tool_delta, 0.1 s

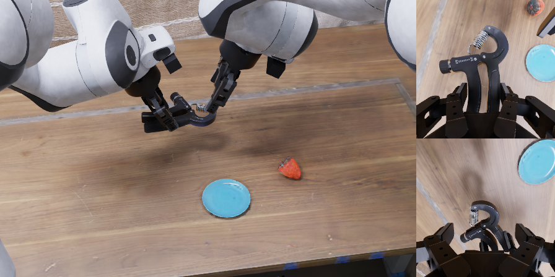R 10 682 788, -40 92 4, -14 -1 -99, 85. L -85 727 775, 34 93 14, 38 0 -93, 46. Camera 854, 0 72 70, 100 0 0

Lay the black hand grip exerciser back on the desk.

R500500500 L500500500500500500460
